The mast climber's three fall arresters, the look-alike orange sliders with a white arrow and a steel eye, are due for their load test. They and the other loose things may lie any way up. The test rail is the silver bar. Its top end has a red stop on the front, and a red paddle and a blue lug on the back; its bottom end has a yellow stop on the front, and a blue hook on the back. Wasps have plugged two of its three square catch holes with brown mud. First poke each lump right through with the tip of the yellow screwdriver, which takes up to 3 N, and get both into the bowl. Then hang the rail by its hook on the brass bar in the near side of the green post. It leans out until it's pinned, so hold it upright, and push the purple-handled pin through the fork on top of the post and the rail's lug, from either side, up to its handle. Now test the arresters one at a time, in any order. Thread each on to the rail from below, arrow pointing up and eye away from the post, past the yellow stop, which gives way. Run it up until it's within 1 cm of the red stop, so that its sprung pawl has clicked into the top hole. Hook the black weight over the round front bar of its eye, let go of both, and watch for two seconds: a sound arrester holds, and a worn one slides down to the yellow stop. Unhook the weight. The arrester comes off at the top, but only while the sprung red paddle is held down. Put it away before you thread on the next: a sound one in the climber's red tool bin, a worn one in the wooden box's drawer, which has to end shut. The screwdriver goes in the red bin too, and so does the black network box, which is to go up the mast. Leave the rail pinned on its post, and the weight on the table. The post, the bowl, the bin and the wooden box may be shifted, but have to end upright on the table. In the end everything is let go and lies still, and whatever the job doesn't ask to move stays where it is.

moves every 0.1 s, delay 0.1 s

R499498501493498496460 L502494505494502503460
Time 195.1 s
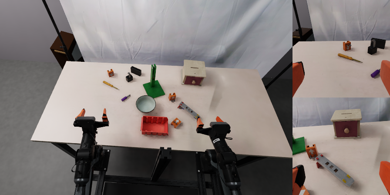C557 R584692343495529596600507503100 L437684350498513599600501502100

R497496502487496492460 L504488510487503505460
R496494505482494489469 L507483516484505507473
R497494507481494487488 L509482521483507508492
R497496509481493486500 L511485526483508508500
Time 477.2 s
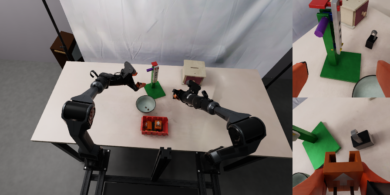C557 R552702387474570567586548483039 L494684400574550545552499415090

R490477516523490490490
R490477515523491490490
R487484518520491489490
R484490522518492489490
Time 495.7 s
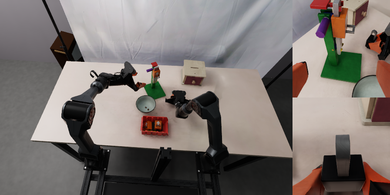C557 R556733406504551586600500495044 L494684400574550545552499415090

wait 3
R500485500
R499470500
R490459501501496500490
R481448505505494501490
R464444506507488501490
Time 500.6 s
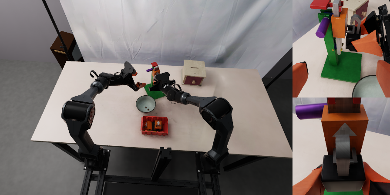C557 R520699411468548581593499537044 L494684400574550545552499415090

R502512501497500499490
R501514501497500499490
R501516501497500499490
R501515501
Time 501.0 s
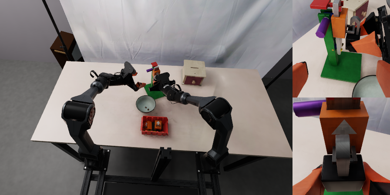C557 R520700411468549581593499537044 L494684400574550545552499415090

R501513501
R502511501
R502510501
R502509501
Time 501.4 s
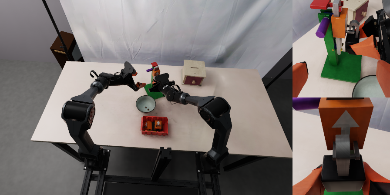C557 R520702411468550581593500537044 L494684400574550545552499415090

R503509501
R503508500
R503508500
R503507500
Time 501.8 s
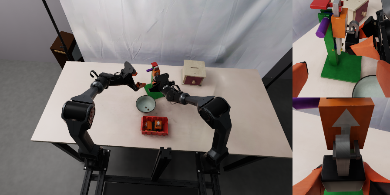C557 R519702411468550580593500537044 L494684400574550545552499415090

R502506500
R502503500
hold
hold
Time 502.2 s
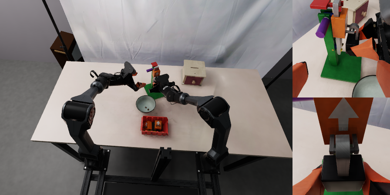C557 R520704411468551580593499537044 L494684400574550545552499415090

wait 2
R499501500
R500503500
R499503500
R499504500
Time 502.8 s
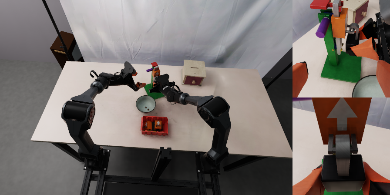C557 R520704411468551580593499537044 L494684400574550545552499415090

R500503500
R500502500
hold
hold
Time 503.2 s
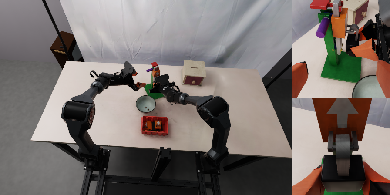C557 R520705411468551580593499537044 L494684400574550545552499415090

hold
hold
R500500500500500500528
R500500500500500500528
R500501500499500500524
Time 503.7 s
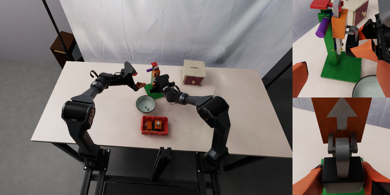C557 R520704412468549581593499537057 L494684400574550545552499415090

R499509496496499499505
R500513494495498499500
R500513494495499499500
R500512495496499499500
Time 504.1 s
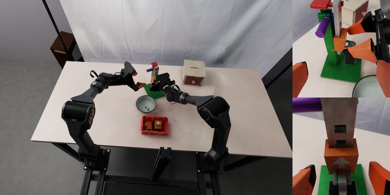C557 R520702413468547582593499537071 L494684400574550545552499415090

R503507490497499498500
R505502486497499499500
R505498485
R503492488
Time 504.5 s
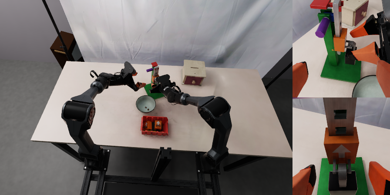C557 R521704410468551580593499537071 L494684400574550545552499415090

R502492490
R501494490
R501495490
R501495490
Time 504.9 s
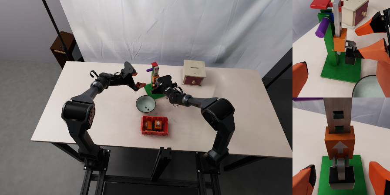C557 R523702407468551580593500537071 L494684400574550545552499415090

R500495491
R499496493
R498497496
R498498497
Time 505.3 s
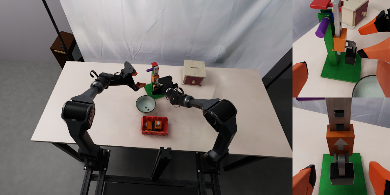C557 R523701405468551580593500537071 L494684400574550545552499415090

R498498498
R498498498
R498498497
R499498498
hold
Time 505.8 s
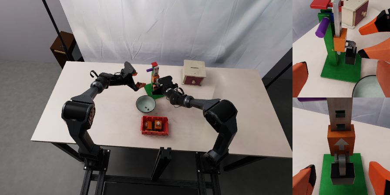C557 R523701405468551580593500538071 L494684400574550545552499415090

hold
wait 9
R500512500
R501524500
R501532501502500501500
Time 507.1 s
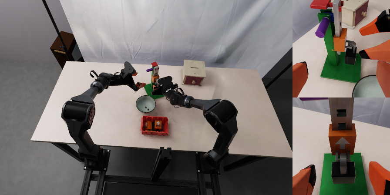C557 R523702404467551580593500538071 L494684400574550545552499415090

R500536502
R500528502
R499519502
R499510502
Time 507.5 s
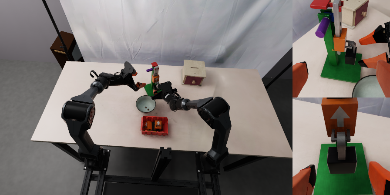C557 R524712404467551580593500538071 L494684400574550545552499415090

R499504502
R495506509502500500494
R492510516502500500494
R491511519
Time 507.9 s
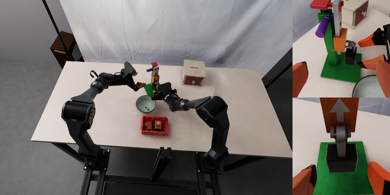C557 R523714405467550580593500538067 L494684400574550545552499415090

R492508519
R494505517
R496504515
R497503511
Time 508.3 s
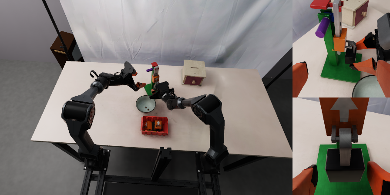C557 R521718409467550580592499538066 L494684400574550545552499415090

R499503509
R499502507
R500501506
R500500505
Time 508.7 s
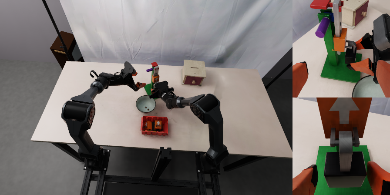C557 R520718411467550580592499538066 L494684400574550545552499415090

R500501504
R500501504
R500500504
R500499503501500501460
R500498502501500501460
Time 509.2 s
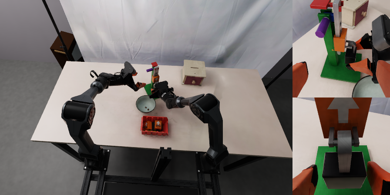C557 R520719411467550580593499538058 L494684400574550545552499415090

R500499501501500500460
R500499500501500500460
R500499500501500500460
R500499500500500500460
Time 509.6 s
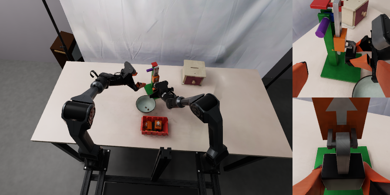C557 R520719412467549581593500538044 L494684400574550545552499415090

R500495500
R500492500
R500489500
R500486500
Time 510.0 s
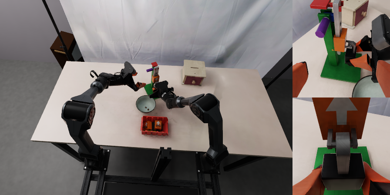C557 R520719412467549581592499538044 L494684400574550545552499415090

R499484500
R499482501
R498481501
R498481502502500502490
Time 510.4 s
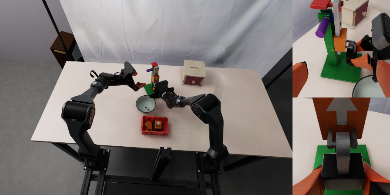C557 R521718411468552579592499538044 L494684400574550545552499415090

R498481503503500502490
R498482503503500502490
R498482503503500502490
R498482503503500502490
R498481503503500503490
